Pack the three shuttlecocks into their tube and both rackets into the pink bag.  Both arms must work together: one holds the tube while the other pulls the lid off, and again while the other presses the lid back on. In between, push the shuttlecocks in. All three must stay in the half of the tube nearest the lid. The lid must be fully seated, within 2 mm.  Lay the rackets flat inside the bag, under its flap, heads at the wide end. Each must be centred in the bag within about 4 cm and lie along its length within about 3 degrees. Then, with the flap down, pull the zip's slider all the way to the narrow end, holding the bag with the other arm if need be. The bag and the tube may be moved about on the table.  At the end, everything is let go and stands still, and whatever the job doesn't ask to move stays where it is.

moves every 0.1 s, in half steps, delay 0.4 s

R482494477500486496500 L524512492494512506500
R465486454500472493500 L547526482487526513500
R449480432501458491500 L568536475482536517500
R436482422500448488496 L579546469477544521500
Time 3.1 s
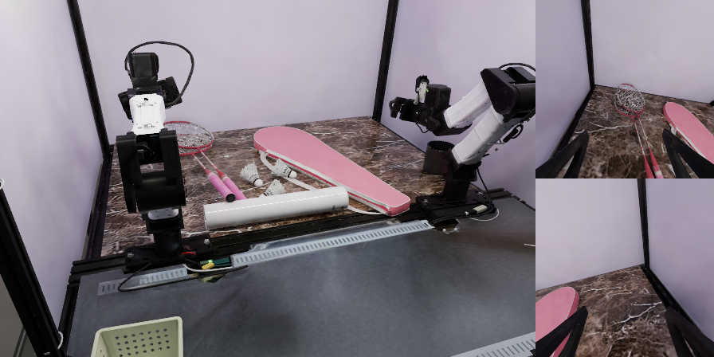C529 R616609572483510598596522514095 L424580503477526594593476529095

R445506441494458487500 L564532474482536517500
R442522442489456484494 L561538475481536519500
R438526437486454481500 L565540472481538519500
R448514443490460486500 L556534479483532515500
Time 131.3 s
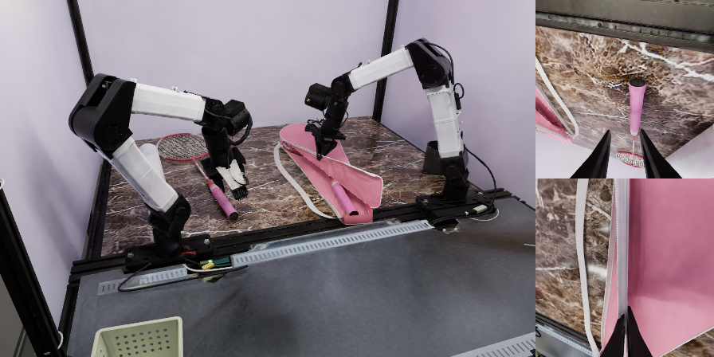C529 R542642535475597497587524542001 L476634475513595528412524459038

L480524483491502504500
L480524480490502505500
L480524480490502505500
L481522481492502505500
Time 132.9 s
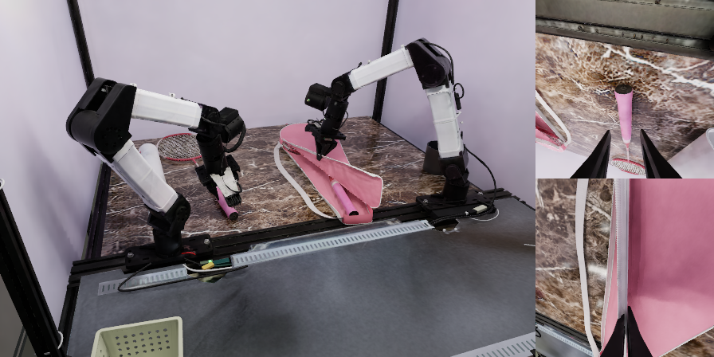C529 R542642535475597497587524542001 L472639473512596524411521459038

L511554524
L516544531508500495500
L521540534509500494500
L520534532509500494500
L517528530509500494500
L509520520507500497500
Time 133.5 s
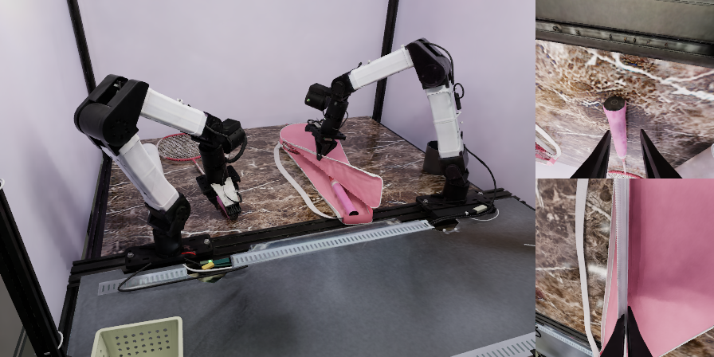C529 R542642535475597497587524542001 L471647472509598520411517458038

L509506520508500495500
L508500517507500497500
L506500513507500497500
L504500512504500498461
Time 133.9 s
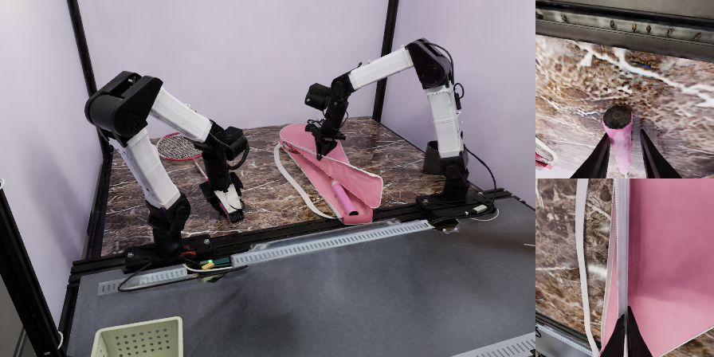C529 R542642535475597497587524542001 L473653475510597521411518458038

L502500511504500498461
L502500508503500499477
L503500507503500499476
L501500506503500499476
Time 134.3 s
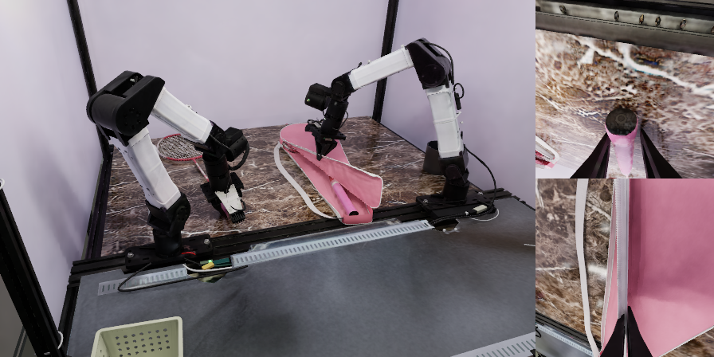C529 R542642535475597497587524542001 L474653476511597523411520458031

L503468499
L503434492
L504390486
L512352489
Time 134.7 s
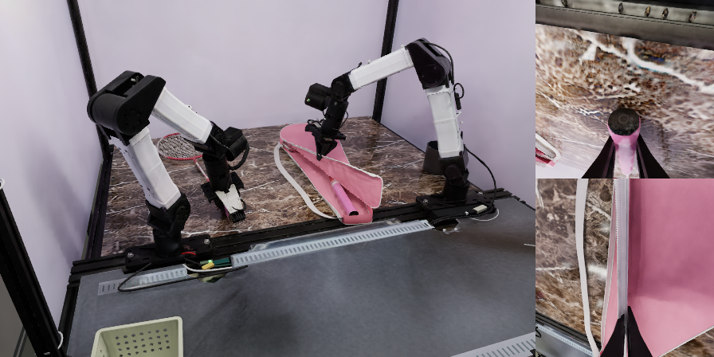C529 R542642535475597497587524542001 L474653476512597523412521458024

L525350464
L526370429498500503490
L523422401495500508490
L516456401496496510490
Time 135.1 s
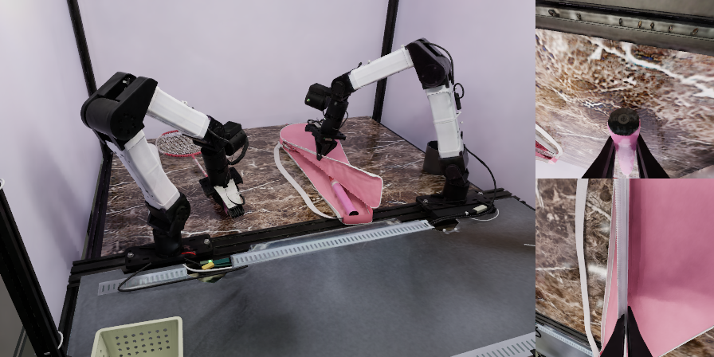C529 R542642535475597498587524542001 L474646476512596524411521459024

L512476410501490510490
L504478446504486505490
L511478453508484503490
L517476454510484499490
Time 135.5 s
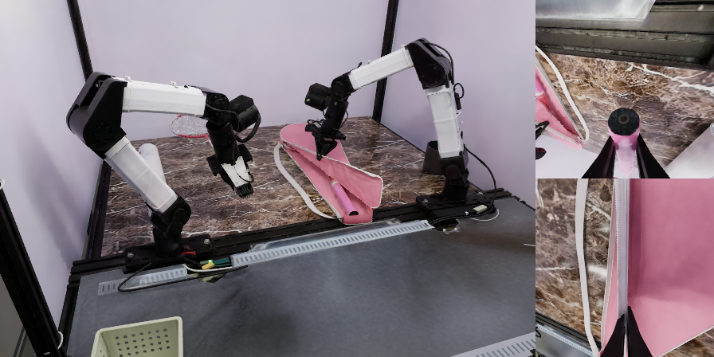C529 R542642535475597498587524542001 L482629466516596523409524466024

L530476438512488500490
L523476456510490499490
L526476459510486499490
L527476458511484498490
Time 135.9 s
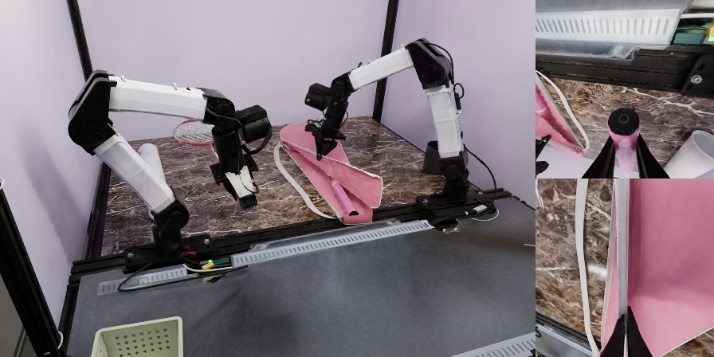C529 R542642535475597498587524542001 L485629454513597520408519466024

L536476440513490499490
L528476456511492498490
L528476459512490496490
L531478458510492495490
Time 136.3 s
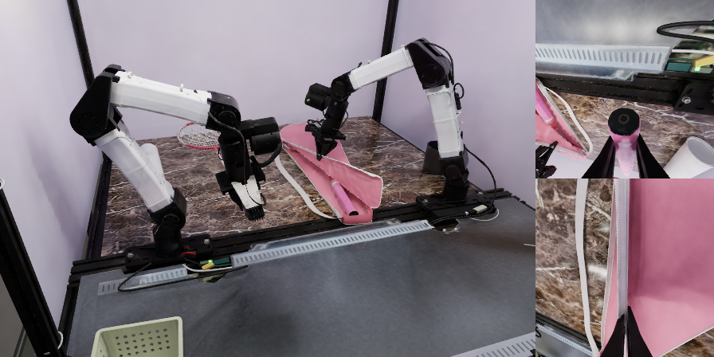C529 R542642535475597498587524542001 L489629445512597520407518468024

L540478440512498496490
L533480455510500495490
L537480457510502492490
L542480453510504492490
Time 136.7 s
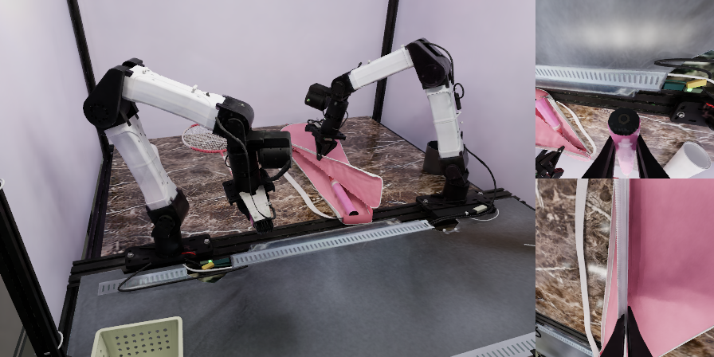C529 R542642535475597498587524542001 L494630434511597522406517469024

L553482439510510492490
L545482451508508491490
L546484453508510491490
L548484450507512488490
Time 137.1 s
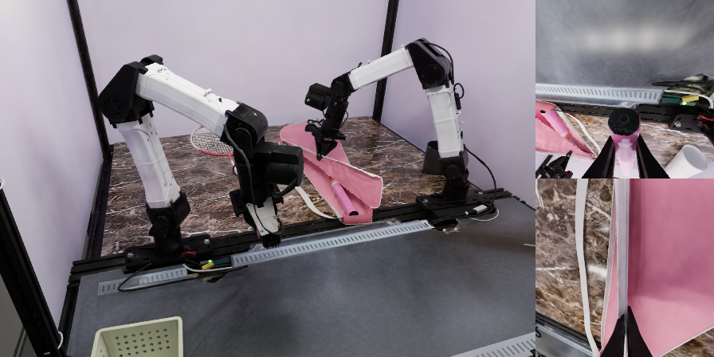C529 R542642535475597498587524542001 L498631425510597523405516473024

L559486433508518491490
L545486448508516491490
L554500468506512490490
L560512484504510490490
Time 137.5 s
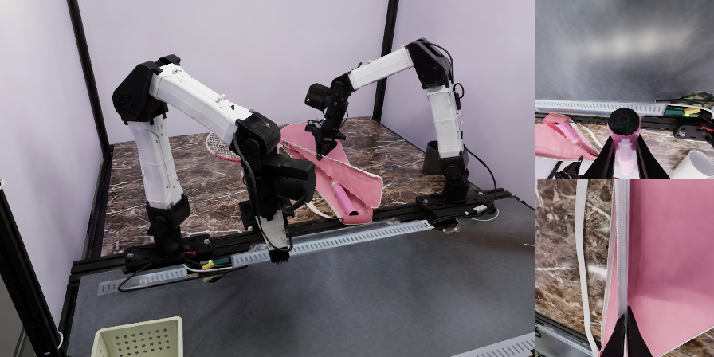C529 R542642535475597498587524542001 L504632416512597523403516480024

L563518486504512490490
L560528491502510489490
L552524497499506487490
L542520501498504489490
